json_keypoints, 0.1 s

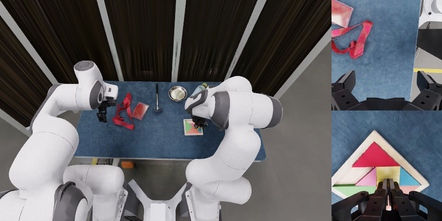R 402 -244 30, -17 16 -97, -68 -73 0, 1. L 330 253 298, -1 0 -100, -100 -3 1, 85. Camera -169 -37 1127, 53 -1 -85, 1 -100 1
{"right": {"points": [422.9, -263.2, 146.7, 409.6, -236.0, 30.1, 395.1, -251.6, 30.1]}, "left": {"points": [330.8, 253.7, 417.5, 277.2, 251.7, 298.0, 382.1, 254.6, 297.1]}}

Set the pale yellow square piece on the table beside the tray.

{"right": {"points": [424.5, -264.4, 144.8, 412.5, -237.5, 28.0, 398.3, -252.1, 27.9]}}
